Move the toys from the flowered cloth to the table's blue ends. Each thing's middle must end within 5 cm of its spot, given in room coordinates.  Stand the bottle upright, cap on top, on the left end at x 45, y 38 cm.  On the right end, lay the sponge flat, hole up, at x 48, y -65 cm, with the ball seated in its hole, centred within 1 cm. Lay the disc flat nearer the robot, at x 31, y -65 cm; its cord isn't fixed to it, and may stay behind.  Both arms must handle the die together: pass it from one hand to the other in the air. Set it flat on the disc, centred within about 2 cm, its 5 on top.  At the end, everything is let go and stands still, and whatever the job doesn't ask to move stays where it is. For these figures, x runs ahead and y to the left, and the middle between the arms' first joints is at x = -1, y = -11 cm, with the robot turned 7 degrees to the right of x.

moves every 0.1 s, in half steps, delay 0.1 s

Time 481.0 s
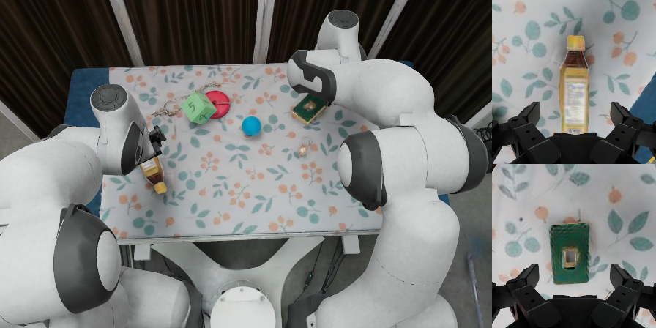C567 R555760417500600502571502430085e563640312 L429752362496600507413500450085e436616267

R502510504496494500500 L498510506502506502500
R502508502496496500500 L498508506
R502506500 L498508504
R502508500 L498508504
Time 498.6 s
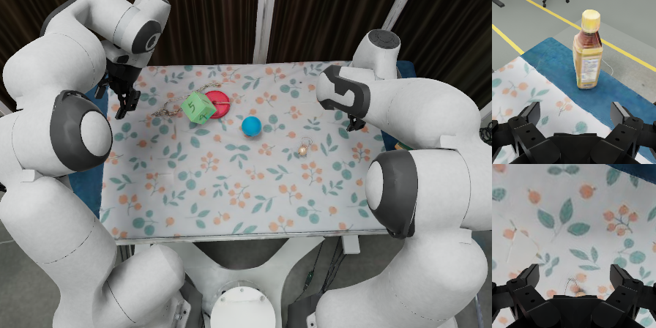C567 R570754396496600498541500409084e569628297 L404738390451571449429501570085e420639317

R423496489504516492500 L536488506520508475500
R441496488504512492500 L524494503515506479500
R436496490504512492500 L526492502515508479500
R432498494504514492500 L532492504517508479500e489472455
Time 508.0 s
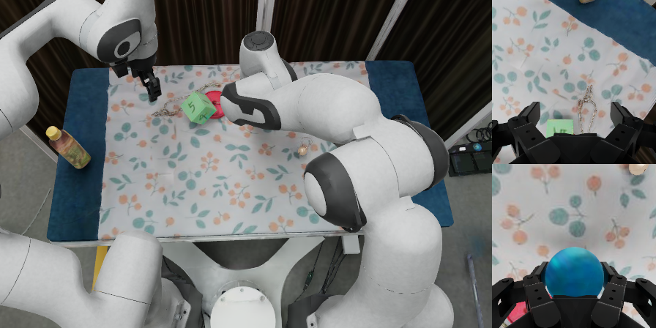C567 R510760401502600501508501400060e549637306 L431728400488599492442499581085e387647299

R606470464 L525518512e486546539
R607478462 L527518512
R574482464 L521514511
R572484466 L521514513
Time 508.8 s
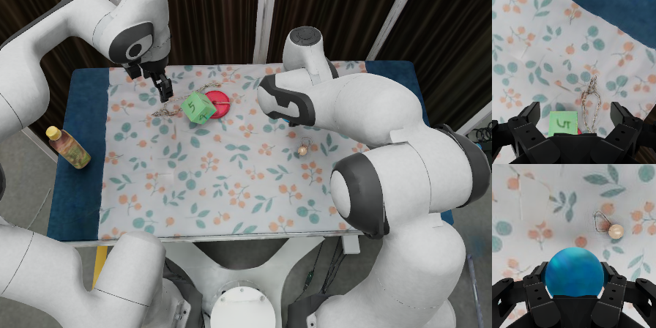C567 R536756398503600499508498400060e558631301 L438731402488599493442499582085e387651304

R576488475504498506490 L525518516
R588488473504496506490 L527520516
R568488476504498506490 L519516513
R572488476506498506490 L521516513
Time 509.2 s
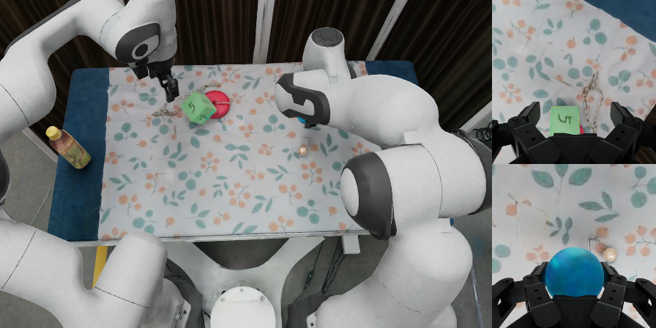C567 R548756397502600498508498400060e561630300 L442733403488599493442499582085e387654307

R574488476506498504490 L521516515
R584488475506496504490 L525518516
R564488476504496504490 L521516515e502538536
R568490476504498506490 L523516515e504538538
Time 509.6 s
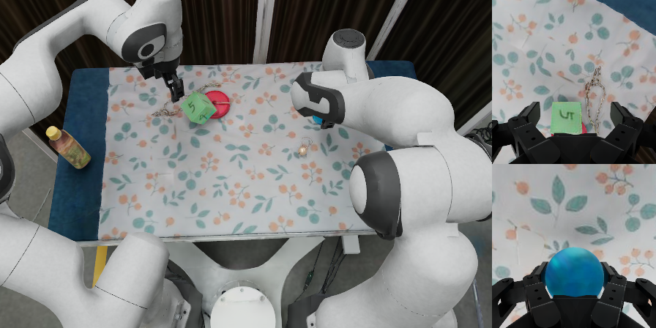C567 R560756397502600498508498400060e564629299 L445735404488599493442499582085e388655309

R572490476504498506490 L525518516
R584490475506498506490 L527520516
R566490476506498504490 L519518513
R568488476506498504490 L521520513
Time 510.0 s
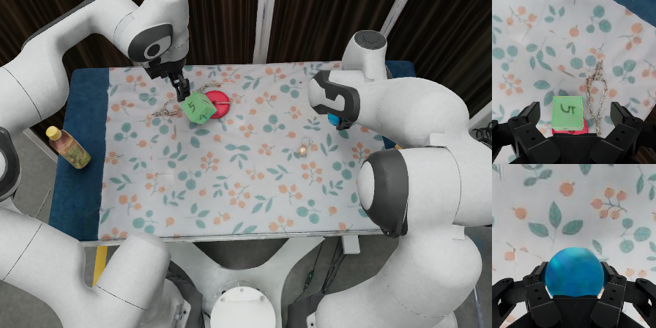C567 R571756396502600498508498400060e567628298 L448736406488599493442499582085e389657312

R570488476506496504490 L523520515
R580488477506496504490 L525520516
R561490478506498504490 L521518513
R565490478506498506490 L523518515
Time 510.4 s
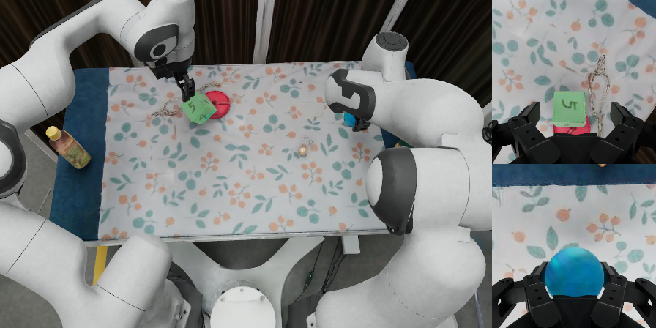C567 R583756395502600498508498400060e570628297 L452738407488599493442499582085e391658315

R569490480506498506490 L525520516
R579490481506498504490 L527522518
R563490484506498504490 L523520515
R565490486506498504490 L523520515
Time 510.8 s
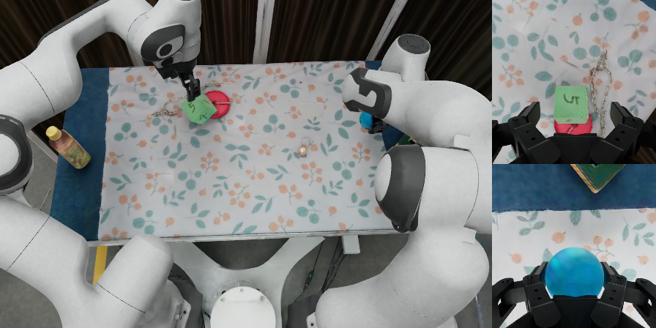C567 R594756393502600498508498400060e573628297 L455740408488599492442499582085e393659317

R569490488506496504490 L525520518
R581490491506496504490 L527522518
R562492494506498504490 L523520517
R568494494504498504490 L525520516
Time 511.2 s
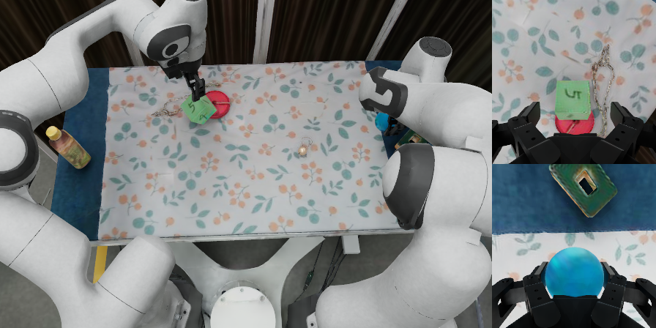C567 R605755391502600499508499400060e576628297 L458741409488599492442499582085e394660319

R572498496 L525520518
R582500497 L525522518
R564502498 L521520515
R566506496 L521520515
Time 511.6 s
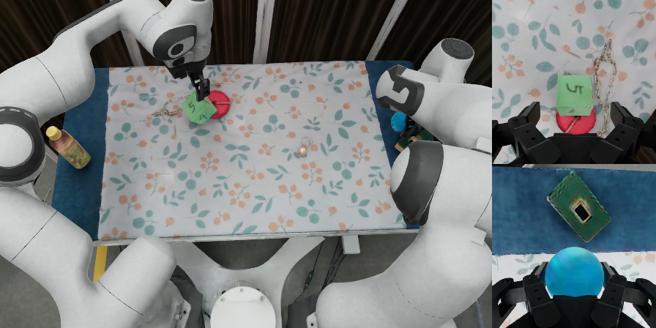C567 R617754390502600500508500400060e579629297 L461742410488599492442499582085e396661322

R562508496 L519520515
R562510496502498506490 L519518515
R558510498 L517518513
R544508499 L515516513
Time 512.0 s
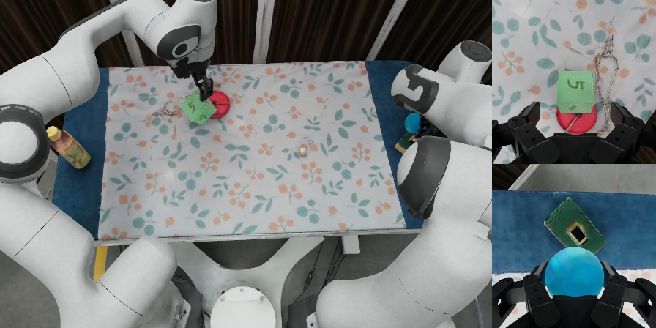C567 R626755390502600500508500400060e582630298 L463744411488599492442500582085e397662323

R530514500 L513516513
R518518501 L513516513
R512522501 L513516511
R510522501 L513516511
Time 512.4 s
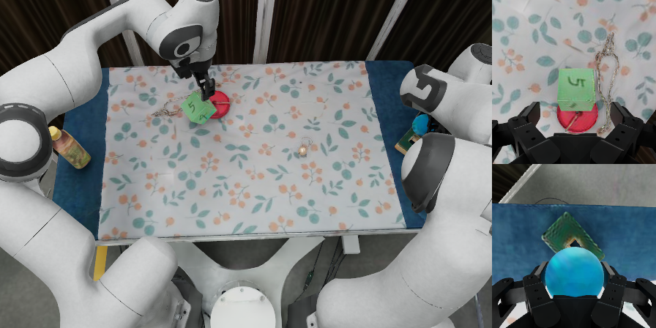C567 R632757389501600499508499400060e584632300 L464744411488599492442500582085e398662324

R512520501 L513516511
R512518501 L511516511
R514516503 L511516511
R514514503506498502490 L511514511
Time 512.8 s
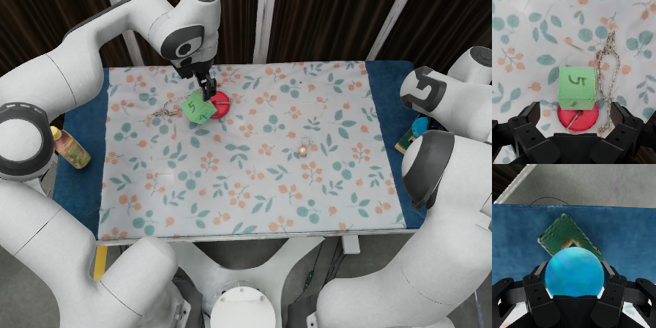C567 R632760389501600498508498400060e585634302 L464744411488599492442500582085e399662324

R512510505506498502490 L509514511
R508506504506498502490 L509514511
R506502504506498502490 L507514510
R506500504506498502490 L507514510
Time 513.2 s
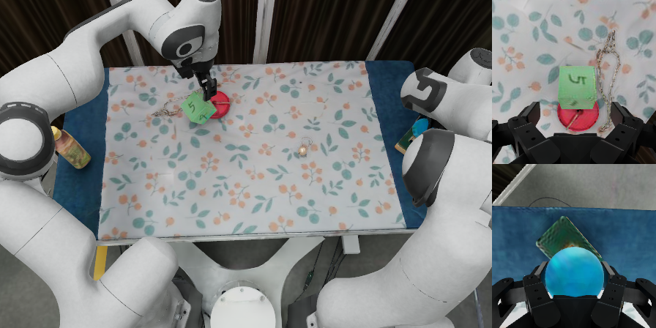C567 R633762389501600498508498400060e586634303 L465745412488599492442500582085e399662325

R504500504506498502490 L507514508
R504500504506498502490 L507514508
R504500504506498502490 L508512506
R504500504506498502490 L506510504
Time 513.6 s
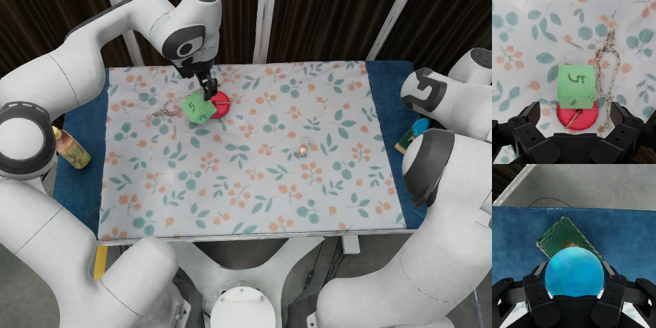C567 R633762389501600498508498400060e586634303 L465745412488599492442500581085e399663325

R504502504506498502490 L504508504
R504502502 L504506502
R504502498 L502504502
hold
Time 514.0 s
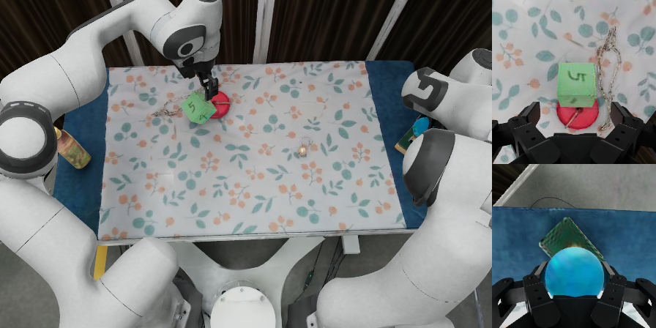C567 R634761390500600499508499400060e586634303 L466746413489599492442500581085e399664326

hold
hold
hold
L498504498
